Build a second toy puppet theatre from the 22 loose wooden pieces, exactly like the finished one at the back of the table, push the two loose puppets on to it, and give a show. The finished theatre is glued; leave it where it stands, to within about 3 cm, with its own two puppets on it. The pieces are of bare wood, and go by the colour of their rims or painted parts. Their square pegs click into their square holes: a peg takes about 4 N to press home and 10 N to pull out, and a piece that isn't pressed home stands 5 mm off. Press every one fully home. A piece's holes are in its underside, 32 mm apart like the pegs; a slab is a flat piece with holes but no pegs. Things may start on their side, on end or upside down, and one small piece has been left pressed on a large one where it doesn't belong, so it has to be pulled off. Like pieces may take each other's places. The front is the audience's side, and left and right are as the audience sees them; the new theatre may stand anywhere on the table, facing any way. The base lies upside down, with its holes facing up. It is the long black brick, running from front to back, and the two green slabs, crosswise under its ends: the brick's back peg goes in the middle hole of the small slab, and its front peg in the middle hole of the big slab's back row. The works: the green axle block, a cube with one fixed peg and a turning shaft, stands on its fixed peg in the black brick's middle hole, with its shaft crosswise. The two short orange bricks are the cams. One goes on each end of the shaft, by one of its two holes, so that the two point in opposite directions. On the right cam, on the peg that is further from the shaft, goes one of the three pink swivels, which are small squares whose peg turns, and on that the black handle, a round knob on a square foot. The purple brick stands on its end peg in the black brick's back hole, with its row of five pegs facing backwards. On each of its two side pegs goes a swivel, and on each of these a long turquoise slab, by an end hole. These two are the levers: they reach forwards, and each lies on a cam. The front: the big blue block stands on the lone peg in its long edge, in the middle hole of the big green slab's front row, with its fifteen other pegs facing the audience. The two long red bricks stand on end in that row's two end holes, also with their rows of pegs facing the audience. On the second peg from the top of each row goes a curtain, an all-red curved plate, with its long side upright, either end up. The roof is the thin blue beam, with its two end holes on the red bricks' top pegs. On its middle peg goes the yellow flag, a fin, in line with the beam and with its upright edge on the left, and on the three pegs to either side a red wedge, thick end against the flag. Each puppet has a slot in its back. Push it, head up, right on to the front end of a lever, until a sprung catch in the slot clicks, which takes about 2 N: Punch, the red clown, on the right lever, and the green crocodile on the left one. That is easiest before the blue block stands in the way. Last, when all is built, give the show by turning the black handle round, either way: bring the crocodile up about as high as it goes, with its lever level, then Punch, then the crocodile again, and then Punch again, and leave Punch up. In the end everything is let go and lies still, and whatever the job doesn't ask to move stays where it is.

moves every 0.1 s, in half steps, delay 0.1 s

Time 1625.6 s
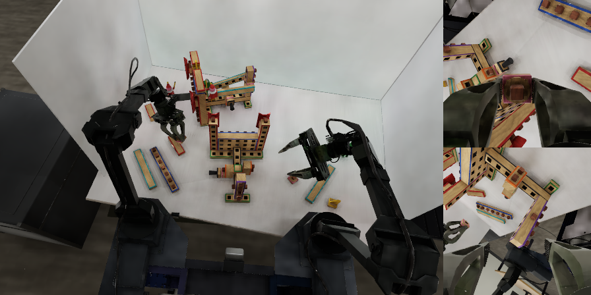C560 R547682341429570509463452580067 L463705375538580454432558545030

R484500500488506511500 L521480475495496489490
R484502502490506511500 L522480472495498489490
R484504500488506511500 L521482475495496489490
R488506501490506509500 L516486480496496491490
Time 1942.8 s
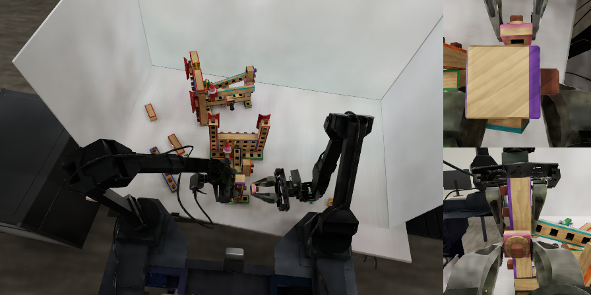C560 R527717331400499499501496400030 L513719331549587501500501400043

R508510515502494510490 L506500501
R508512517503492514490 L506500501
R505512513504486516490 L506500501
R506510515506486515490 L504502501
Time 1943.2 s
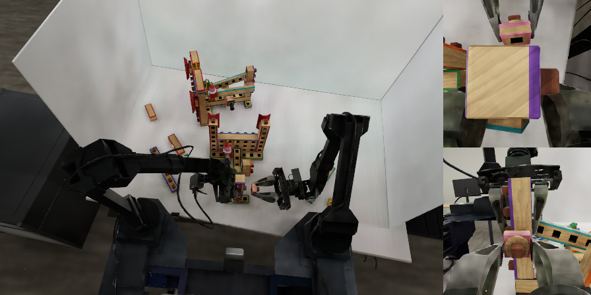C560 R527718331401492493508496400030 L513719331549587501500501400043

R506508515506488515490 L506500501
R505506511505492511490 L504500499
R502506508503496505490 L504502501
R500506510 L504500501
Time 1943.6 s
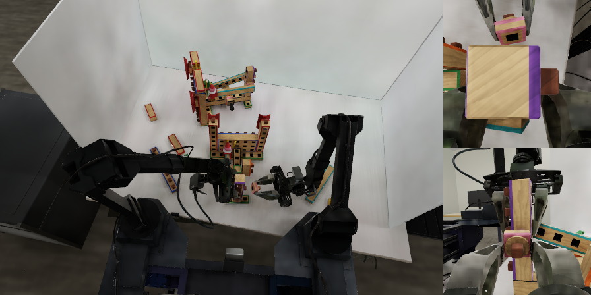C560 R528718333403483485516498401030 L513719331549587501500501400043

R500504510 L506500501
R500504508 L506500499
R499504506 L507498503
R500504510 L506500501
R500504508 L504500501
R500504510 L505500503
R498504511503504497490 L505500503
R500504508 L506500501
R500504510 L506500499
R498504509 L506500501
R498504509503504497490 L506500501
R500504510506504499490 L506500501
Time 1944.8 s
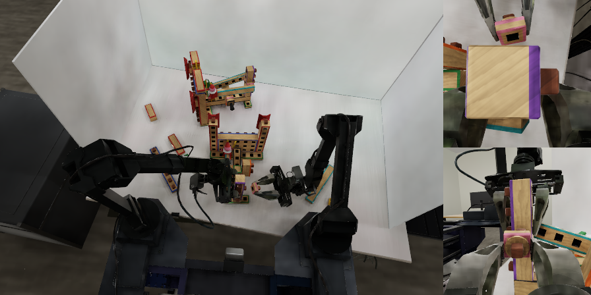C560 R528719332403482484517498402030 L513719331549587501500501400043

R500504510506504499490 L506500501
R500504510504504499490 L506500501
R500504508503504497490 L507498503
R500504510505504497490 L506500501
R500504510505504497490 L506500499
R500506508505504497490 L507500503
R500504510506504499490 L504502499
R498504511506504499490 L506498501
R500504510506504499490 L506500501
R500504508503504497490 L504500501
R500504510504504499490 L504502499
R494504512508506498490 L504502501
R490504517512510497490 L507500503
R489504515510508498490 L506500501
R489502515510508498490 L506500499
R487502515512510497490 L506500501
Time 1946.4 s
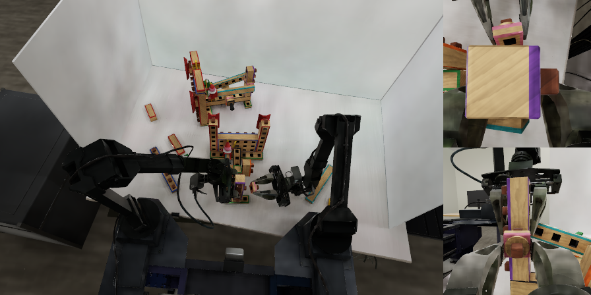C560 R527719333403482485515500401030 L513719331549587501500501400043

R486502511510508498490 L504500501
R488500509507506496490 L504502499
R490500509505504497490 L506500501
R492500510506504499490 L506500501
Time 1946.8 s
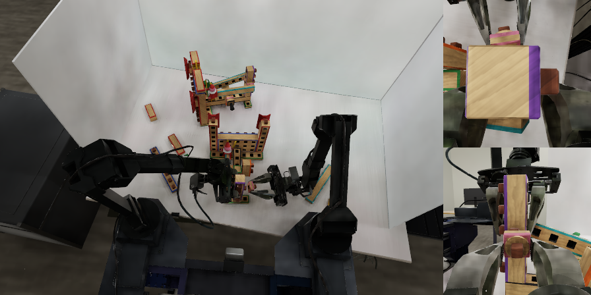C560 R525719334402483487513502401030 L513719331549587501500501400043

R492500508506504499490 L506500501
R492500510508504498490 L506500501
R492498510506504499490 L507498503
R492500510506504499490 L506500501
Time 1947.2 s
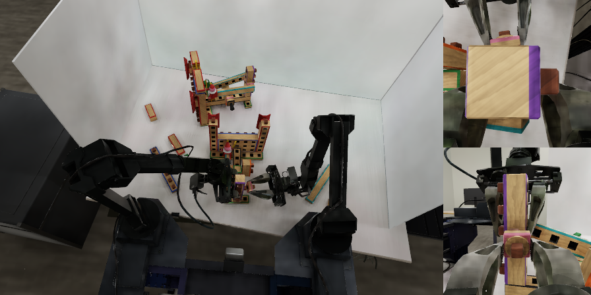C560 R524719334402483487513502401030 L513719331549587501500501400043

R490498511508504498490 L504502499
R490500511508504498490 L506500501
R491500512506504499490 L506500501
R493500512506504499490 L506500501
